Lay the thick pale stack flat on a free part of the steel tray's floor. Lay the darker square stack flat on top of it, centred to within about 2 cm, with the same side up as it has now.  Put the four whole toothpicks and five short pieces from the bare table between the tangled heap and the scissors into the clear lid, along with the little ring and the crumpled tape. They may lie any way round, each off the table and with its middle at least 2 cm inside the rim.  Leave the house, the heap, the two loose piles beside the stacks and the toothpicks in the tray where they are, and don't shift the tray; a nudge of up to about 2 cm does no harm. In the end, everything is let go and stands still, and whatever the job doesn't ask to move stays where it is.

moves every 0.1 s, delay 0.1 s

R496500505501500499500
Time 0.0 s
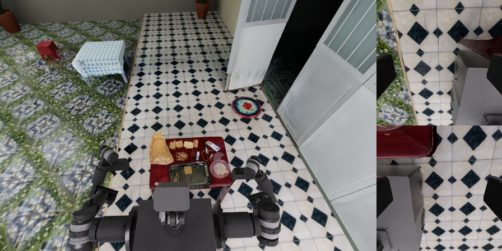C552 R587780349498600500600502502086e617752315 L381781365501600497600499505086e364751322

R490500510
R480499521502498499500e497487518
R471498531504498499500e494483524
R465496539505498499500
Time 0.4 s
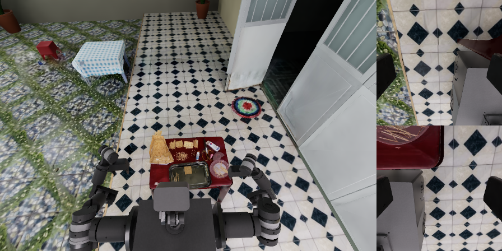C552 R581780355499600503600501503086e615749319 L381781365501600497600499505086e364751322

R459495545506497500500
R457494546506497500500
R457494546506497500500
R457494546506497500500
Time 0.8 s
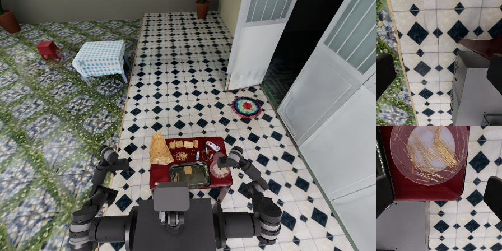C552 R563778377498599513600501506086e604742331 L381781365501600497600499505086e364751322

R457494546506497500500
R456495545506497500500
R456496545506497500500
R455499544506497500500e456485513
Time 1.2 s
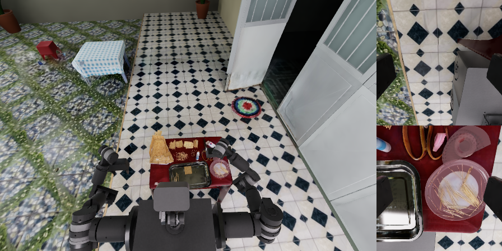C552 R547776394497598520600501510086e592735339 L381781365501600497600499505086e364751322

R455501544506498500500e453485510
R454509541505498501500
R454514539506497501500
R459527531505498500500
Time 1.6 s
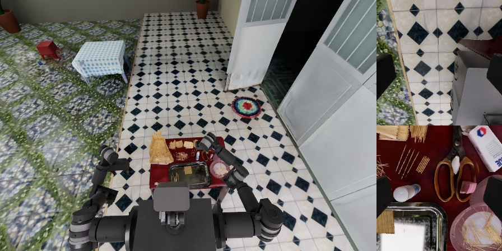C552 R529779413495596529599501513086e574729343 L381781365501600497600499505086e364751322

R462537526504498500500
R473540514503498500500
R481537505
R490528501
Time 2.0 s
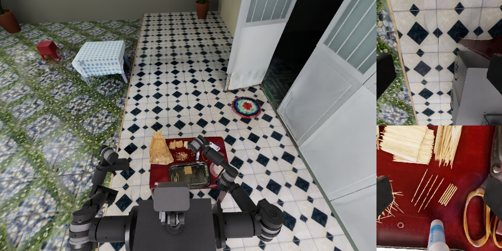C552 R516794423494594535599501515086e560726341 L381781365501600497600499505086e364751322

R495517499
R498510498e499501499
R498506498
R498502499
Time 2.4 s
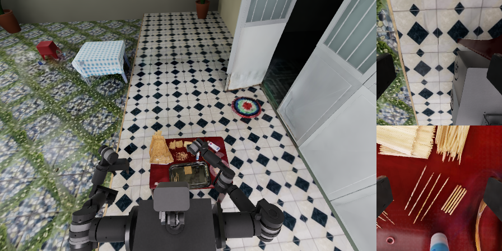C552 R515802423494594535599500515086e555727339 L381781365501600497600499505086e364751322

R498499499
R498499498
R498499498
R498499499
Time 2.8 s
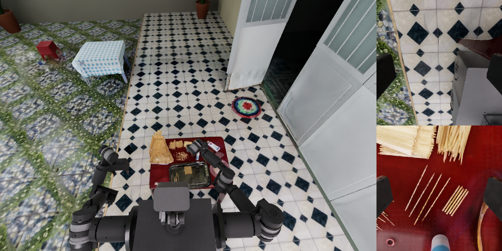C552 R515802423494594535599501516086e555727339 L381781365501600497600499505086e364751322

R498499499
R499499499
R498499499
R498499499
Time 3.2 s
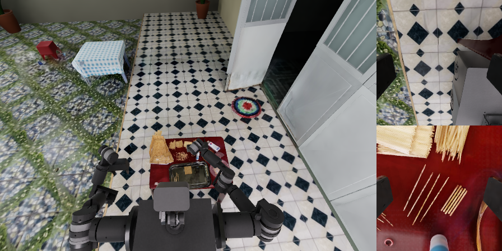C552 R515802423494594534599500515086e555727339 L381781365501600497600499505086e364751322

R498499498
R498499498
R498499499
hold
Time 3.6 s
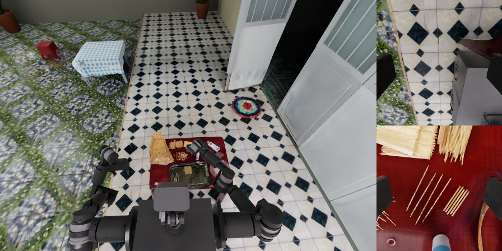C552 R515802423494594535599501516086e555727339 L381781365501600497600499505086e364751322

R498499498
R498499498
R498499499
hold
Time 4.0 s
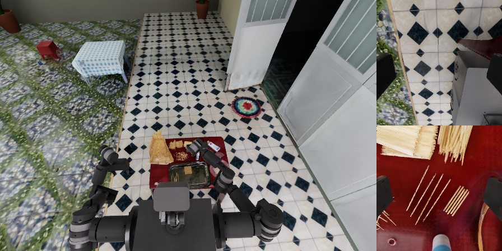C552 R515802423494594535599501516086e555727339 L381781365501600497600499505086e364751322

R498499498
R498499498
R498499499
R498500499
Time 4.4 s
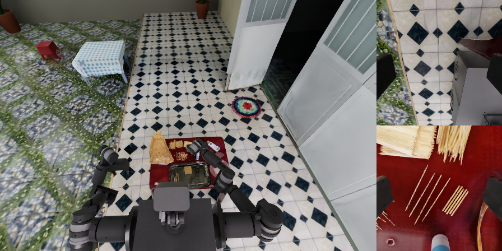C552 R515802423494594535599501515086e555727339 L381781365501600497600499505086e364751322

R498499499
R498499499
R498499498
R498499498
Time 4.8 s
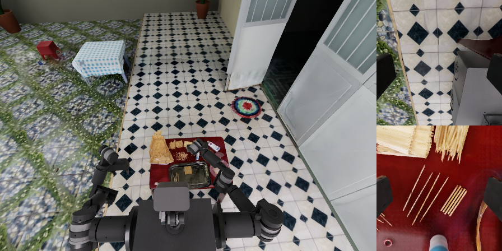C552 R515802423494594535599500515086e555727339 L381781365501600497600499505086e364751322

R498499499
R499499499
R498499498
R497499498
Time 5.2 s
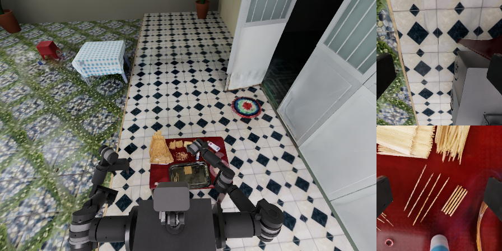C552 R515802423494594535599501515086e555727339 L381781365501600497600499505086e364751322

R498499499
R499499499
R499499499
R498499498
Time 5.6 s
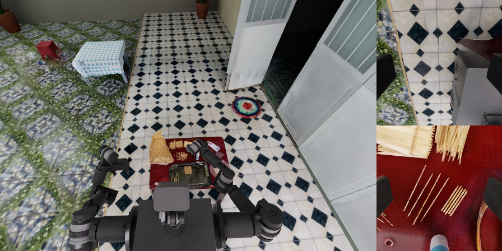C552 R515802423494594535599501515086e555727339 L381781365501600497600499505086e364751322

R498499498
R498499499
hold
R499499499
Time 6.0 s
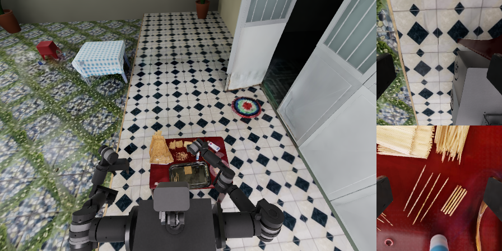C552 R515802423494594534599500515086e555727339 L381781365501600497600499505086e364751322

R498499498
R498499498
hold
hold
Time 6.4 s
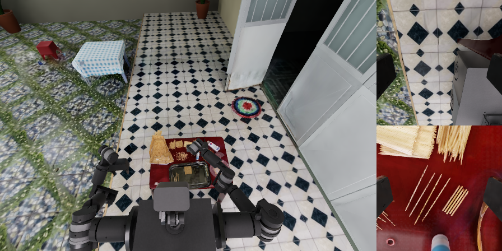C552 R515802423494594535599500516086e555727339 L381781365501600497600499505086e364751322

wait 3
R499506499
R499511499
R499513499
R500514499
R500510499
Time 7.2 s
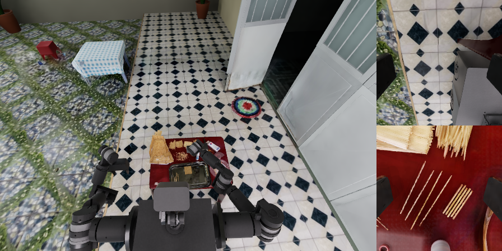C552 R515806422495594535599500515086e553727338 L381781365501600497600499505086e364751322

R499506500
R499502500
hold
hold
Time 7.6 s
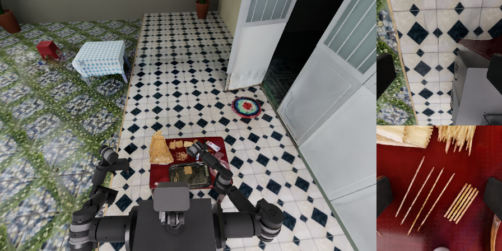C552 R515809422494594535599500515086e552727337 L381781365501600497600499505086e364751322

hold
hold
hold
R500500500500500500460
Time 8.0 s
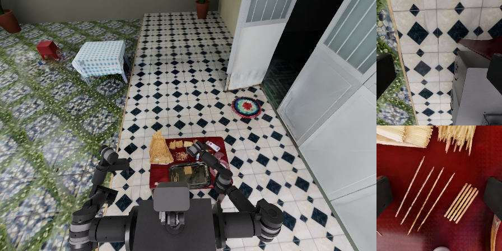C552 R515808422494594534599500515086e552727337 L381781365501600497600499505086e364751322

R500500500500500500460
R500500500500500500460
R500500500500500500470
R500500500500500500486
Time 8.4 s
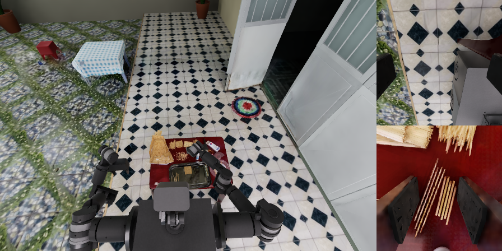C552 R514808422494594535599500515030e552727337 L381781365501600497600499505086e364751322

R500500500500500500495
hold
hold
hold
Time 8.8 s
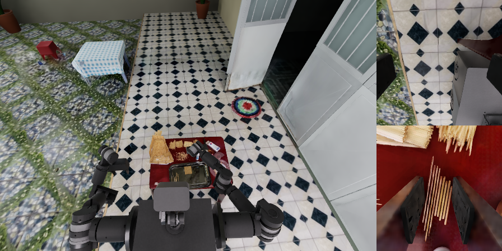C552 R514808422494594535599500515024e552727338 L381781365501600497600499505086e364751322

R500496500500500500507
R500491500
R501484501
R501479501
R501483500
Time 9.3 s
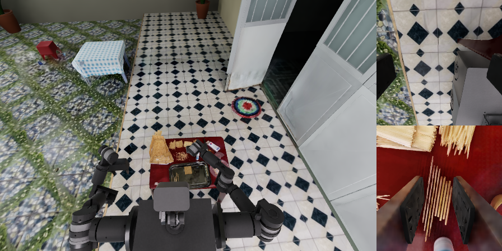C552 R514804422494594534599501515025e555726339 L381781365501600497600499505086e364751322

R501488500
R500494500
hold
hold
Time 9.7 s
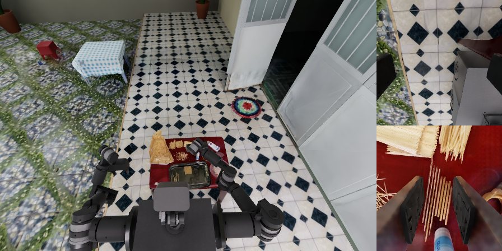C552 R514800422494594534599501515025e558725341 L381781365501600497600499505086e364751322

hold
R504495503
R508491506
R517480507
R524470506
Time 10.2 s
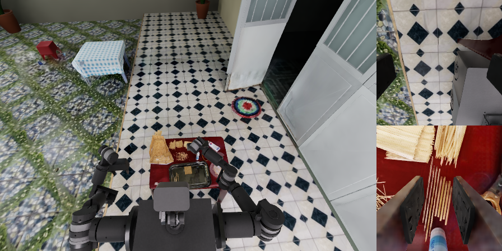C552 R516796423494594534599501516025e561724342 L381781365501600497600499505086e364751322

R536468494
R544469481
R548483468
R546495461
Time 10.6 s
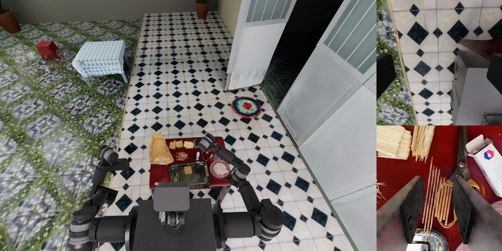C552 R531783419494594535599501516025e580727343 L381781365501600497600499505086e364751322

R545510458e544540474
R542519458e537542467
R539528460
R539533463
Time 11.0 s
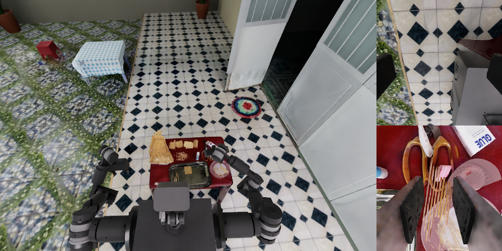C552 R549788402494594535599500516025e600741333 L381781365501600497600499505086e364751322

R534534468
R530533474
R521525483
R514518489
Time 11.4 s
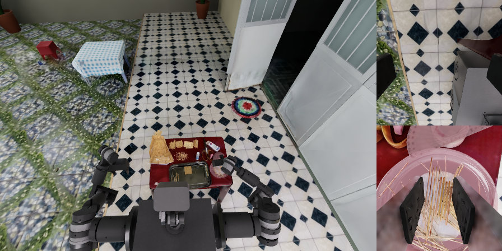C552 R563801390495594534599500515025e613749320 L381781365501600497600499505086e364751322

R506513495
R502511498
R500505499
hold
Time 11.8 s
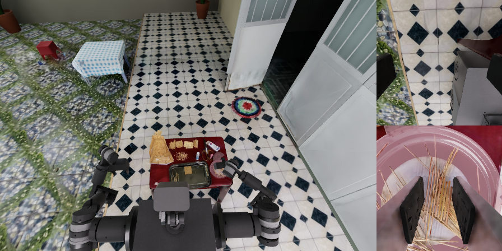C552 R565806388494594535599500515025e616751316 L381781365501600497600499505086e364751322

hold
hold
R500500500500500500514
R500500500500500500510
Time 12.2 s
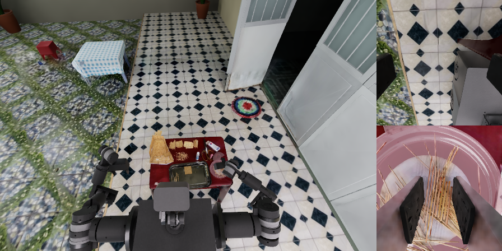C552 R565806388495594535599500515029e616751315 L381781365501600497600499505086e364751322

hold
hold
hold
hold
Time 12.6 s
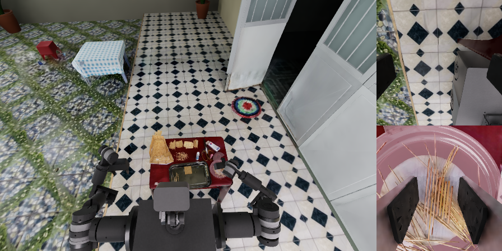C552 R565806388495594535599500515035e616751316 L381781365501600497600499505086e364751322

hold
R500493500
R500486500
R485478502500501500500
R471472503499503500500
R454473504499504500500
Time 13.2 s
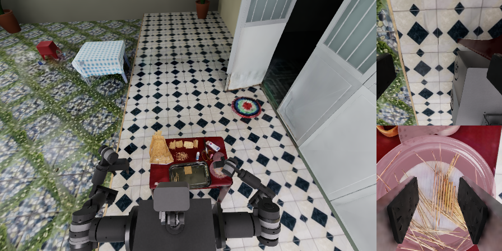C552 R561799388495594534599500513035e612750320 L381781365501600497600499505086e364751322

R443477504499505500500
R437483504499505500500
R437488504499505500500
R436494506500505500500
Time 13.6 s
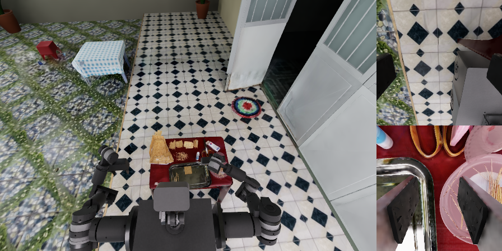C552 R534791389498595532600501504035e589745332 L381781365501600497600499505086e364751322

R436499508500505500500
R438506515499505500500
R442512521499505500500
R458517525499505500500
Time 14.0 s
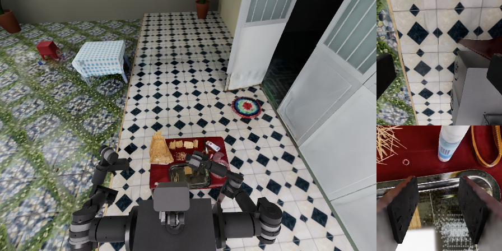C552 R512793394501595531600500496035e568738336 L381781365501600497600499505086e364751322

R473520528499504500500
R487517520
R494511512
R500508505
